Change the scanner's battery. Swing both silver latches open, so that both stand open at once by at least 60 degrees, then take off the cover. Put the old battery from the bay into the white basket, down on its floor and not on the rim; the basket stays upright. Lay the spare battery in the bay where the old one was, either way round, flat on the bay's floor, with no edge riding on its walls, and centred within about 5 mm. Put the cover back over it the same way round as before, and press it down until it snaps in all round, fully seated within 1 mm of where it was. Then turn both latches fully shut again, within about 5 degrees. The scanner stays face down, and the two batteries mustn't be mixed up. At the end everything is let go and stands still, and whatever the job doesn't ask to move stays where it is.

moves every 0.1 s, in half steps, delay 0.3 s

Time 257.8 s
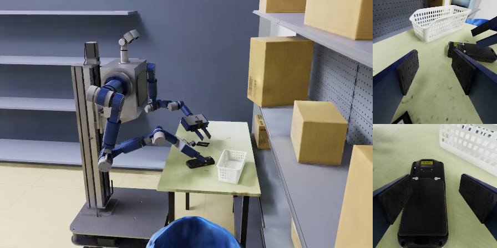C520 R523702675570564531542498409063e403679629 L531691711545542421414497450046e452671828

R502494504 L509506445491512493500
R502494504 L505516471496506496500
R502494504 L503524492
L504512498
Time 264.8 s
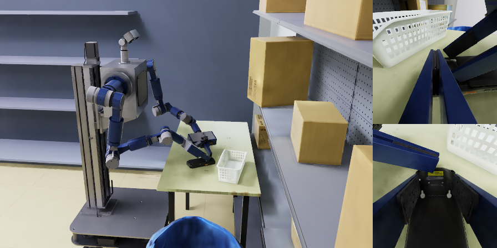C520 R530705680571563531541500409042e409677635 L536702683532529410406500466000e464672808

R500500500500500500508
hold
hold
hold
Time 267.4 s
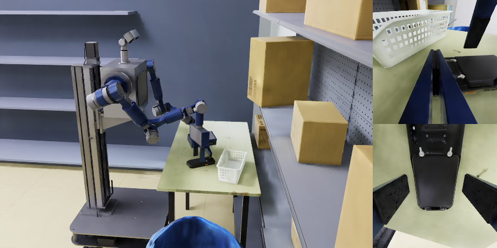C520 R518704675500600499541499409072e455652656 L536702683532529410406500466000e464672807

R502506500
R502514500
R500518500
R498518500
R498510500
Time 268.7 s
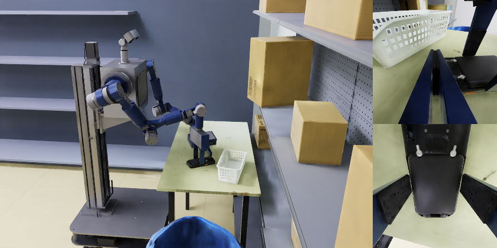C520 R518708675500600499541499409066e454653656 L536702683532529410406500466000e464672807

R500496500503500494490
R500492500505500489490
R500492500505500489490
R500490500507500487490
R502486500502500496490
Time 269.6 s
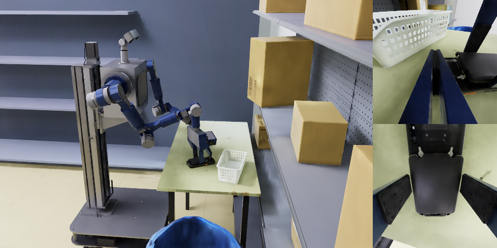C520 R519706675507600503541499409066e450656655 L536702683532529410406500466000e464672807

R504494500
hold
hold
hold
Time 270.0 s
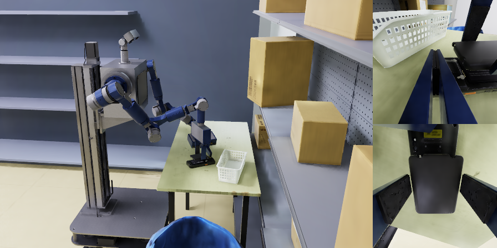C520 R520701675500600499541499409066e457650656 L536702683532529410406500466000e464672807

R499502470 L502482498
R498504442 L504464498
R500508416 L498464522509498511540
R498510398 L492470545518494522540
R498512402 L494478557523490528540
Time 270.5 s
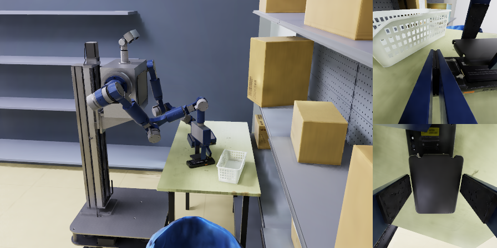C520 R520701670500600499541500409066e458652653 L535701683531531410406500467000e463672807

R499512410 L494484561525488532526
R498524442 L492484561527488531511
R499536470 L494482561527486529500
R499542486 L494482561527484529500
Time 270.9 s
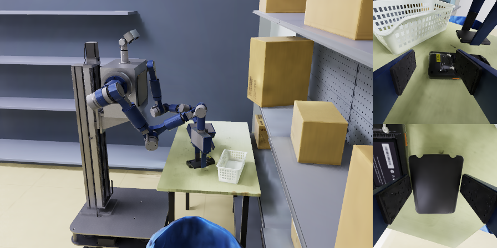C520 R520703652500600500541500409066e457657645 L533696693528549417409487461059e462673807

R500544498 L496482561527482527500
R500526500 L497484549522486520500
R500506500 L498488538517488514500
L500492520509494507500
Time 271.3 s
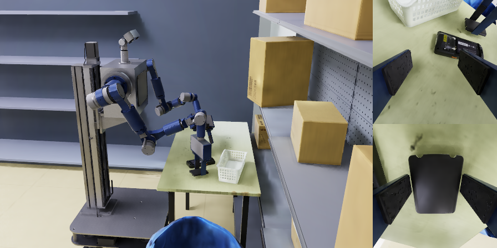C520 R519711646500600499541500409066e455661640 L531693708522573435421475444065e470669806

L500496502
L500498498
hold
hold
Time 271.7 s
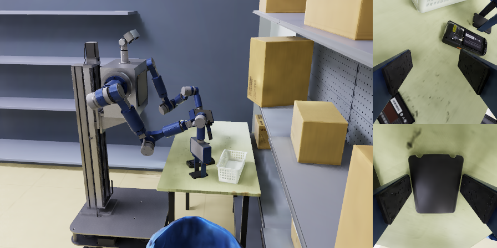C520 R519712646499600500541500409066e454662640 L531691713520579443426474438065e475665804

R500500500500502500514 L500502518509492509500
R500500500500502500511 L496508537518486516500
R500470500 L495510551526480520500
R500440502 L492512561533476525500
R500442540500500498484 L492512565534474523500
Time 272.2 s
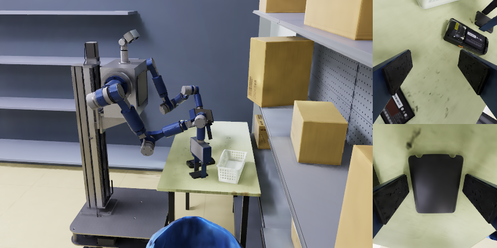C520 R519712646499600500541500409076e455661640 L531692716519583447429474434065e477664803

R495456575500500498484 L492512565534472521500
R491474595502500500494 L492512563534472521500
R492492599 L494512563536472519500
R494498583 L495514547527480511500
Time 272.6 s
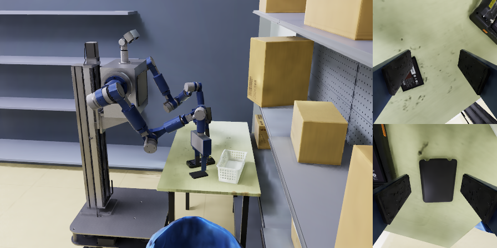C520 R519703650500600499540499408066e457658643 L529695730511595471448481417065e483659799

R494500563 L495516533519486506500
R496508537 L498522520513492505500
R498518516 L499526508506496501500
R499524506 L500528502e486514497
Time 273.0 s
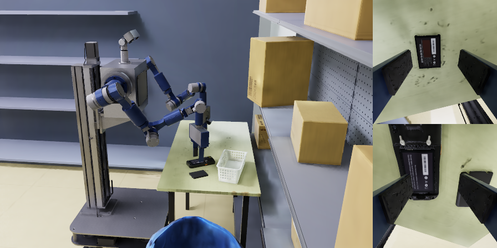C520 R517701669499600500540500408063e456654652 L527699742502600495466496406065e487655794

R498524504 L500530500
R498512502 L498516498
hold
hold
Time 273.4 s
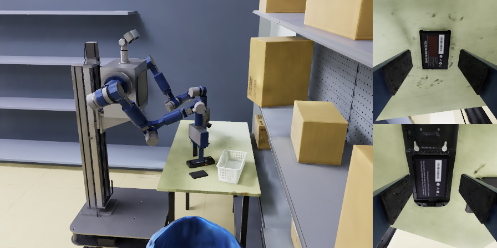C520 R517705673500600500540500409063e455654654 L527705743501600500469500405065e486656793

hold
R498510504 L502508502
R497518508500502500500 L502518502
R497518506 L500520500
R496518502 L500520500
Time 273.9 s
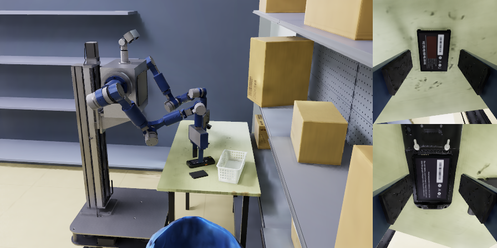C520 R517706674500600500540500408063e454654654 L527706743501600500469500405065e485657793

R498510500 L500520502
L500520502498502500500
L500512500
hold
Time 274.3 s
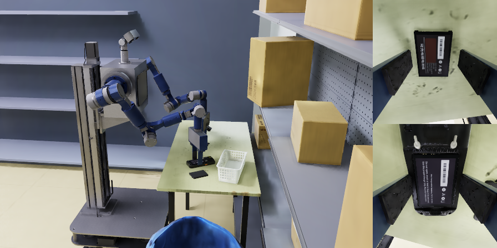C520 R516709674500600500540500408063e453655654 L527710743501600499469500405065e484658794

hold
hold
R500500500500500500479 L500500502
R500500500500500500479 L500502504
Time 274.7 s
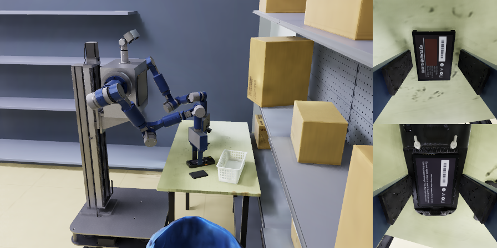C520 R516709674500600500540500408063e453655654 L527712743501600499468499405065e484659795

R498502500500500500491
R498500500500502500491
R502492502500502500491
R504486502
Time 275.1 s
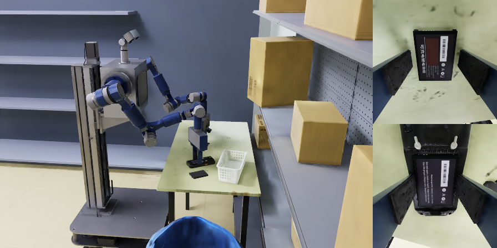C520 R516709675500600500540500408052e453655654 L527712744501600499468499405065e483659795

R504474502
R502466500
R502464500
R500462500
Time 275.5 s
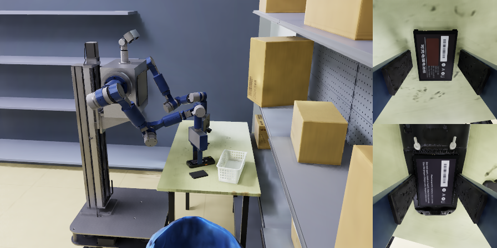C520 R517707674500600500539500408052e454654654 L527712744501600499468499405065e483659795

R500478500
R500496500
hold
hold
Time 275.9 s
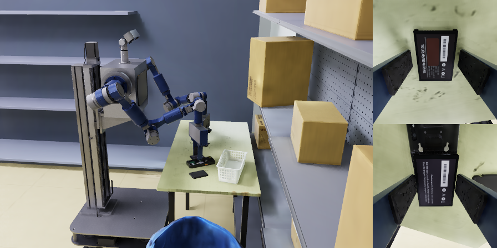C520 R517700674500600500538500407052e455652655 L527712744501600499468499405065e483659795

R510470497498506496490 L500500500502500500477
R518442494497514492490 L500500500502500500477
R537426488499524488490 L500500500500500500491
R553420483501530486490 L500502500500500500491
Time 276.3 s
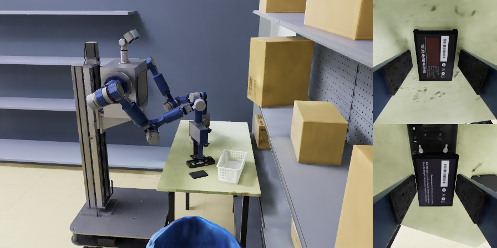C520 R517698674500600499537499407052e457650655 L527712744501600499468499405052e483659795

R576448476500530484490 L500480500500500500491
R594480471501528486490 L500458500
R599492468503526486490 L500452500
R601496466503526486490 L500452500
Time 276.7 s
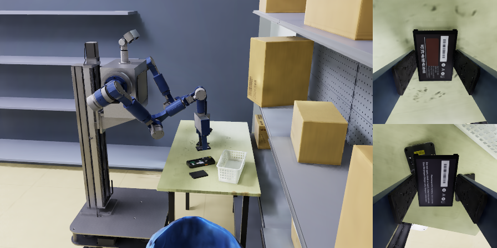C520 R527685671509600498520496402052e462645657 L527712744501600500468500405052e484658795

R599498466503526486490 L500472498
R597498468503526486490 L502494498
R582496472503522488490
R566496477503516490490
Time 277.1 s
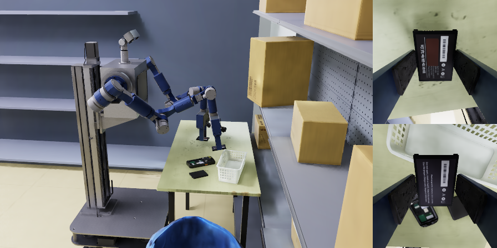C520 R550683664520598496496497400052e471635654 L527702745501600500468500405052e486656794

R535498487502508496490
R508498497
hold
hold
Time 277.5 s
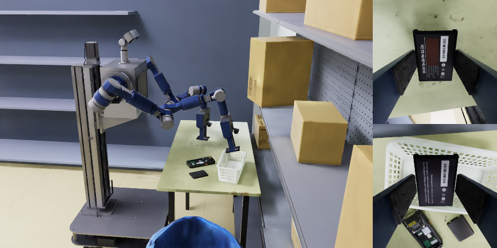C520 R564683659527596495484499401052e476630650 L527702745501600500468500405052e486656793

hold
R503520506500500496490 L491500475500488500490
R503542514499500494490 L485500449500478500490
R502560520497498492490 L478500424500470500490
R504568522497498490490 L473500408500460500490
R501564514 L470500398500458500490
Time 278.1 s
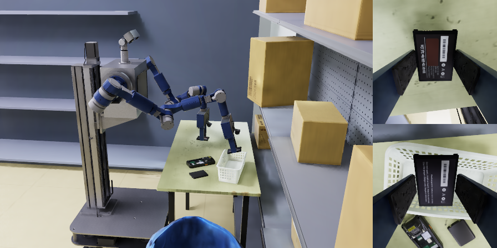C520 R565687660529596494483499401052e475632650 L526702739501600499477500403052e485656788

R498556504 L470500400500460500490
R500552502 L470498400498460500490
R498552500 L470498400500458500490
R498528498 L473502410500462500490
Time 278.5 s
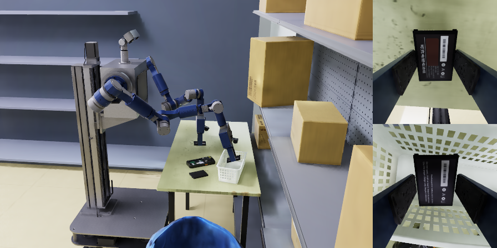C520 R565700664533594494485499401052e471638650 L520703719500600500509500400052e481654771

R500506500 L478506420498468500490
L485520449500482500490e476488458
L494534480500492500490e480502482
L495540490
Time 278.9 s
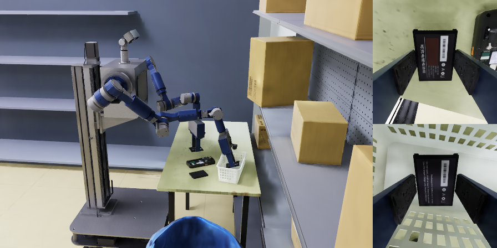C520 R565707664533594494485499401052e470640650 L514704699500600500538500407052e476650756

L498542498
L500524502
L500506502
hold
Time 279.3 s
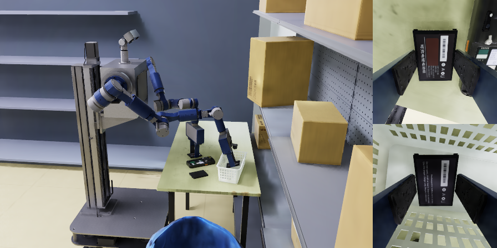C520 R565707664533594494485499401052e471639650 L513711695500600499541499409052e473649752

hold
R500500500500500500514 L500500500500500500514
R500500500500500500510 L500500500500500500511
hold
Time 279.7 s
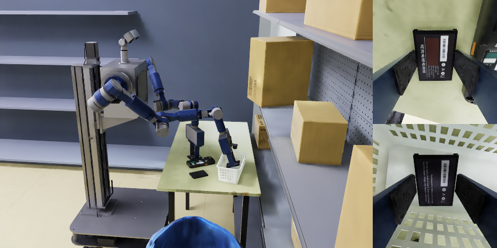C520 R565707664533594494485499401052e471639650 L513712696500600499541499409052e473650753

hold
hold
hold
R500468500 L502472504
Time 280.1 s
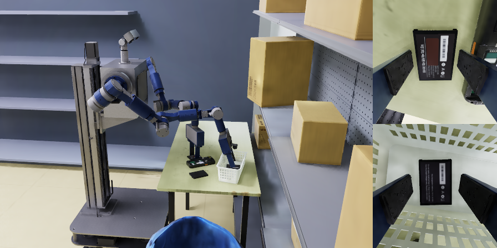C520 R565707664533594494485499401062e471639650 L513712696500600499541499409063e473650753

R500438500 L503444508
R496412502 L512446543500500500517
R491398507500496502500 L524460576500500500517
R455432529497486508500 L529474592502500500505
R420470548495478515500 L530482596
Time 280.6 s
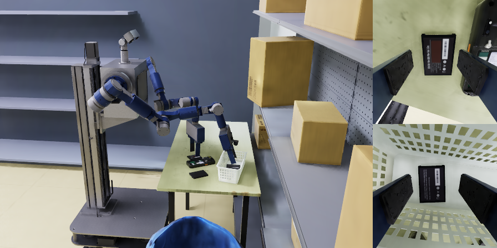C520 R565695663533594493483499401062e471638651 L514703699500600498541498409075e475650755

R407492557496474519500 L527482594
R407498559496474517500 L527482594
R407508559498474516500 L529484594e509516545
R407518557498472518500 L529484594e508512543
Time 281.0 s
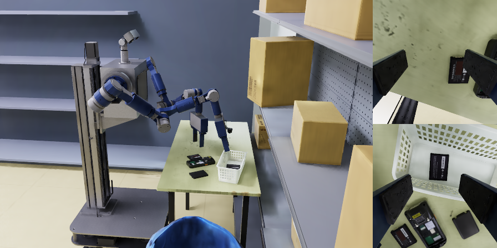C520 R554685670527596495495496400062e469636655 L520699717500600500541500409079e477654764

R411532555498472518504 L523486574
R415542555500472518500 L518488561
R417546552502474516500 L509494531
R421546552502474516500 L500498504
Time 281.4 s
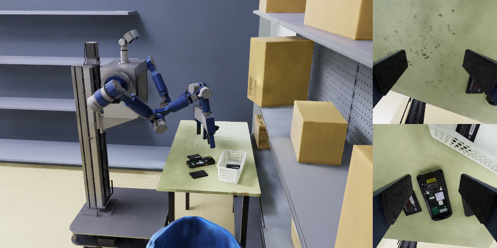C520 R532689684513599497519494402064e462640661 L526695740500600501541501409079e480657774

R441540538501480512500
R462534524501488508500
R479532512500494504500
R490530505
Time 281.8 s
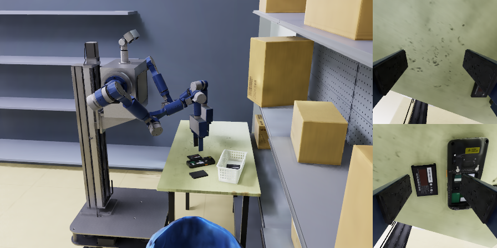C520 R517698693503600499536498407066e456644663 L528694744501600500542500409079e481657778

R496530502
R500530500
R500516500
hold
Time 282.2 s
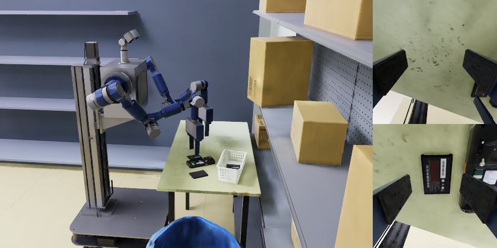C520 R512704697500600500540500409066e453647664 L528694744501600500542500409079e481657778

hold
hold
R500508498
R502514498
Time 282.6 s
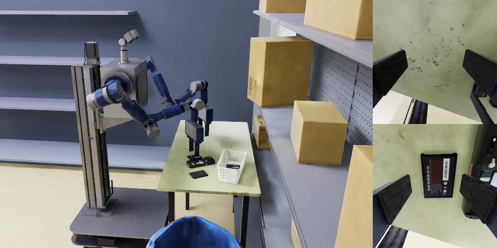C520 R512707697500600500541500409066e453647663 L528694744501600500542500409079e481657778

R502516496
R502518496
R502518496
R502516496
R502510498
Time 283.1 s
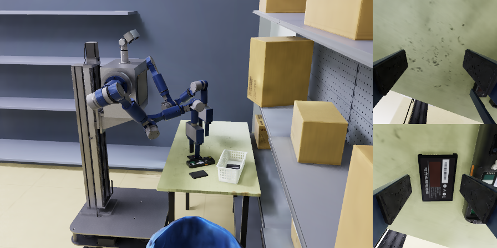C520 R513709696500600500541500409066e452648663 L528694744501600500541500409079e481657778

hold
hold
hold
hold
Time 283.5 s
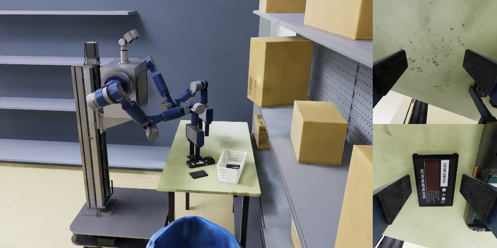C520 R513712696500600500541500409066e452649662 L528694744501600500541500409079e481657778

R500500500500498500476
R500500500500498502476
R500500500500500500491
R500500500500500500491
R500500500500500500491
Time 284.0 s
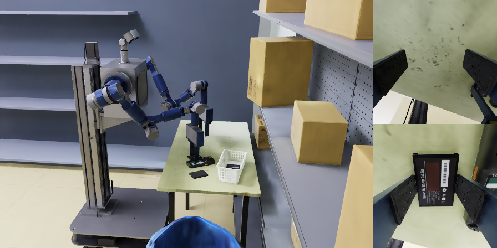C520 R513712696500600500541500409052e452649662 L528694744501600500541500409079e481657778

R500478500
R500458500
R500452500
R500452500
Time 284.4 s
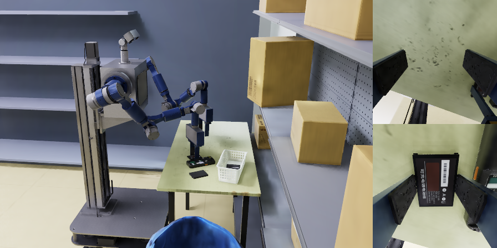C520 R513711696500600500541500409052e453649662 L528694744501600500541500409079e481657778

R500472502
R500494502
hold
hold
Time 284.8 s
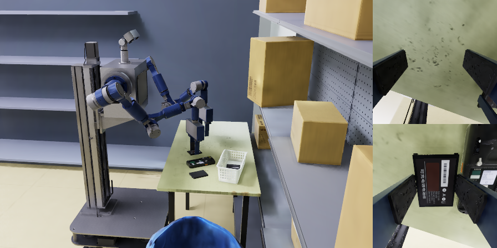C520 R513703695500600500540500408052e454647663 L528694744501600500541500409079e481657778

R504496476
R507496449
R508496435
R509496425498502502490
R508500441
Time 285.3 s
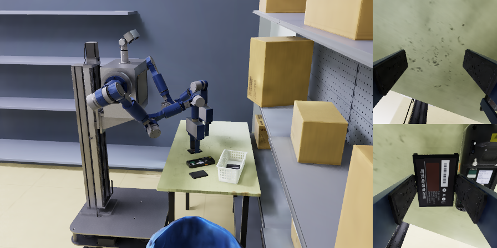C520 R514701691501600500541500409052e454648661 L528694744501600500541500409079e481657778

R504506459
R504512476
R503518486
R501520492
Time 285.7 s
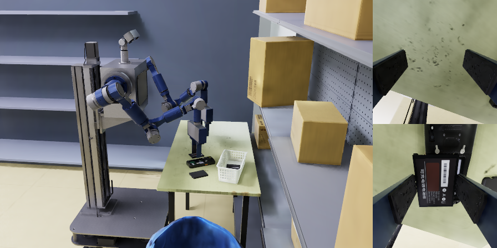C520 R515701679500600499540499408052e455652656 L528694744501600500541500409079e481657778

R501522494
R502512498
hold
hold
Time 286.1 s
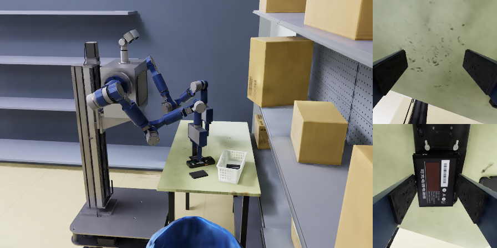C520 R516704676499600499540499408052e455653654 L528694744501600500541500409079e481657778

hold
R502504498
R504506496
R504506496
R504506496
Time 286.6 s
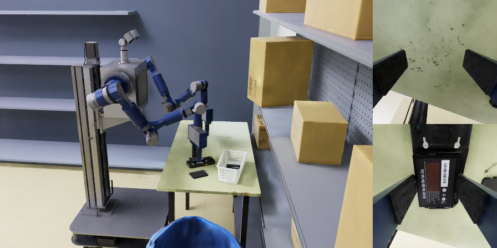C520 R516706676499600499540500408052e455654653 L528694744501600500541500409079e481657778

R502502498
hold
hold
hold
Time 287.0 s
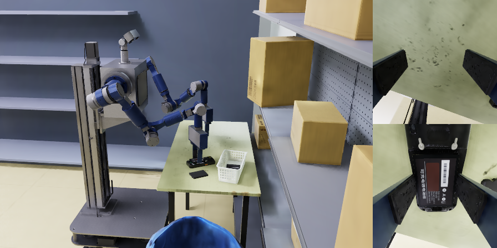C520 R516707675499600499540500408052e455654653 L528694744501600500541500409079e481657778

R502502498502502498490
R500504496
R500506498
R500506500
R500506500
R500506500
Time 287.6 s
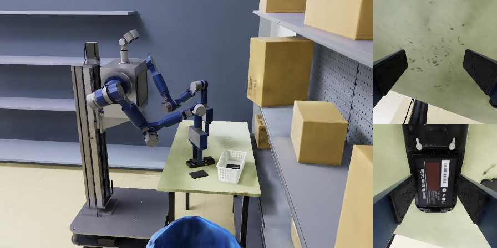C520 R517707674500600500539500408052e454655652 L528694744501600500541500409079e481657778

hold
hold
hold
hold
